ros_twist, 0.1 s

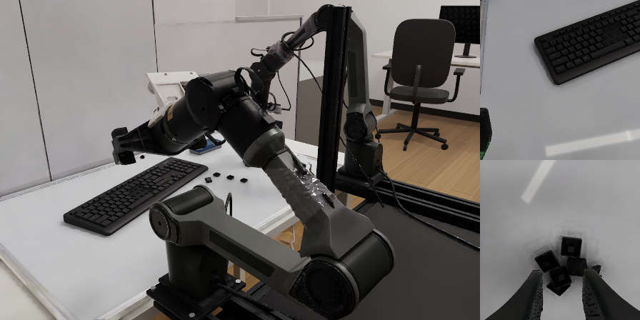R 323 -256 74, 11 4 -99, -81 -57 -12, 25. L 103 291 253, 83 -10 -55, -15 -99 -5, 100. Camera -427 667 480, 61 -70 -36, -75 -66 0

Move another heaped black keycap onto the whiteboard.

right_twist: {linear: {x: 0.002, y: -0.018, z: -0.018}, angular: {x: 0.00, y: 0.01, z: -0.11}}
right_gripper: {position: 0.024}
left_twist: {linear: {x: 0.000, y: 0.000, z: 0.000}, angular: {x: 0.00, y: 0.00, z: 0.00}}
left_gripper: {position: 0.100}
